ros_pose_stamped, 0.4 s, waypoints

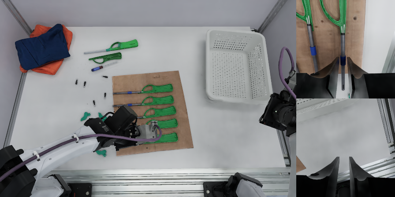R 226 -400 184, 45 -20 -87, -40 -92 1, 20. L 180 75 39, 2 -46 -89, -100 -7 1, 10. Camera 10 10 870, 39 -2 -92, -1 -100 1
right_pose: {position: {x: 0.2257, y: -0.3996, z: 0.1844}, orientation: {x: 0.948, y: -0.194, z: 0.248, w: 0.054}}
right_gripper: {position: 0.0197}
left_pose: {position: {x: 0.1803, y: 0.0753, z: 0.0386}, orientation: {x: 0.712, y: -0.661, z: 0.170, w: 0.166}}
left_gripper: {position: 0.0101}

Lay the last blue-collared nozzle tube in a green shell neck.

right_pose: {position: {x: 0.2260, y: -0.3998, z: 0.1844}, orientation: {x: 0.947, y: -0.194, z: 0.250, w: 0.051}}
right_gripper: {position: 0.0184}
left_pose: {position: {x: 0.1814, y: 0.0712, z: 0.0439}, orientation: {x: 0.708, y: -0.661, z: 0.179, w: 0.172}}
left_gripper: {position: 0.0000}
